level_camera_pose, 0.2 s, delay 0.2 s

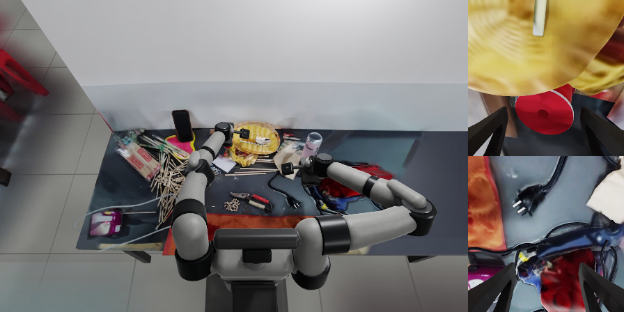R 269 1042 486, 0 100 0, 1 0 100, 57. L -60 1164 762, 0 98 21, -9 21 -97, 65. Camera 1221, -2 87 50, 100 2 0
R567761371500600500501500600057 L485791440500598521491521403065

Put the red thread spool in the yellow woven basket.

R567761371500600500501500600058 L486795441502597522491522403066
